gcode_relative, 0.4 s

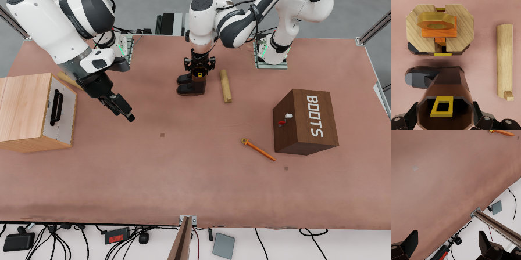R 611 -209 398, 37 32 -87, 44 76 47, 88. L 286 43 211, -1 0 -100, -6 100 0, 75. Camera 836 32 936, -32 -1 -95, -2 100 0

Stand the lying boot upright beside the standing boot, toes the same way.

T1 G91 G1 X0.0 Y0.0 Z0.0 A0.0 B0.0 C0.0 S88.8
T2 G91 G1 X-6.2 Y0.0 Z-12.0 A0.1 B-0.7 C0.4 S34.4
